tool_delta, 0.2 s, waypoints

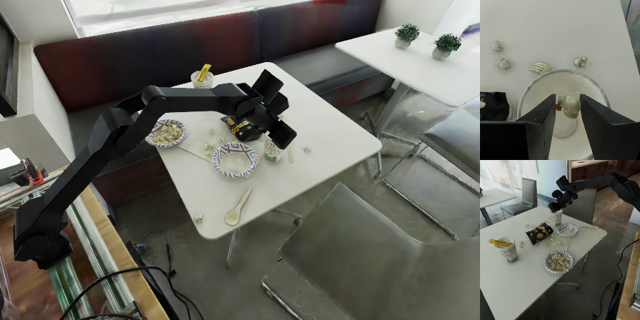R 138 493 563, 59 71 39, 55 0 -83, 22. Camera 622, 2 75 66, 100 -3 0

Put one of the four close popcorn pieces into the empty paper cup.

R501499517499501500499
